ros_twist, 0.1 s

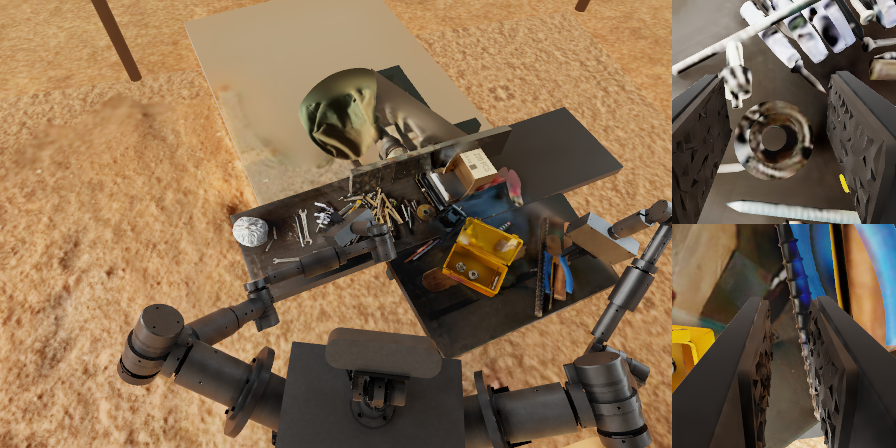R 485 -556 142, 11 24 -96, -39 -88 -27, 13. L 577 146 17, 43 50 -75, 76 -64 0, 37. Camera -171 41 1240, 53 6 -85, 11 -99 0

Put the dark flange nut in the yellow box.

right_twist: {linear: {x: 0.000, y: 0.000, z: 0.000}, angular: {x: 0.00, y: 0.00, z: 0.00}}
right_gripper: {position: 0.012}
left_twist: {linear: {x: -0.011, y: -0.020, z: 0.009}, angular: {x: 0.04, y: 0.02, z: 0.01}}
left_gripper: {position: 0.025}
